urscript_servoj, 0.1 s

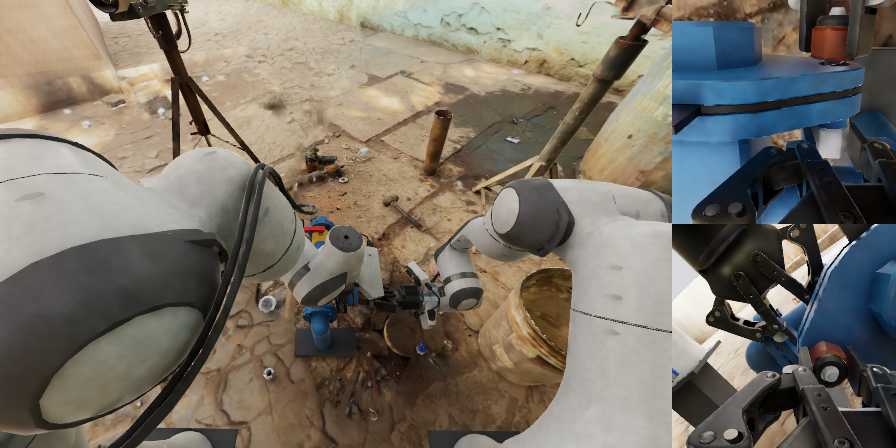R joints -9 56 2 -123 80 91 39, 391 -90 172, -2 100 0, 77 2 -63, 31. L joints -45 26 4 -136 10 164 -144, 387 -16 175, 7 3 -100, -100 -4 -7, 29. Camera 60 -12 919, 64 1 -76, 1 -100 -1
servoj([-0.1496, 0.9738, 0.0264, -2.1492, 1.3957, 1.5821, 0.6885]) # right
rq_move(164) # right
servoj([-0.7772, 0.4541, 0.0764, -2.3694, 0.1756, 2.8539, -2.5115]) # left
rq_move(169) # left

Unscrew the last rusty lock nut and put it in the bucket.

servoj([-0.1663, 0.9772, 0.0390, -2.1415, 1.3680, 1.6092, 0.1886]) # right
rq_move(254) # right
rq_move(254) # left
